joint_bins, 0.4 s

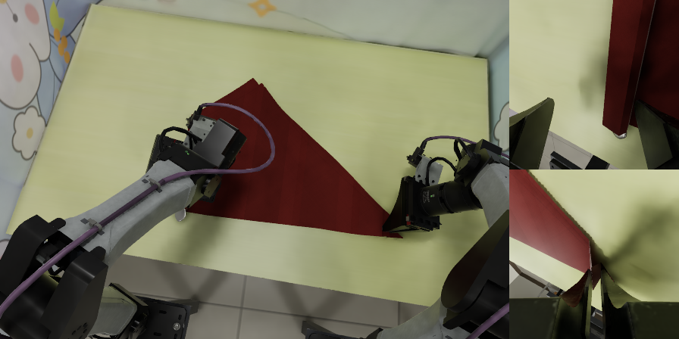R joints -20 115 71 -59 -25 -25, 269 -258 16, -5 47 -88, 2 -88 -47, 9. L joints -23 92 52 -40 -34 -18, 273 200 52, 34 47 -82, 5 -88 -48, 87. Camera 88 -3 802, 30 6 -95, 18 -98 0

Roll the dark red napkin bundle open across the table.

128 128 129 128 128 128 0 143 118 125 130 132 144 255
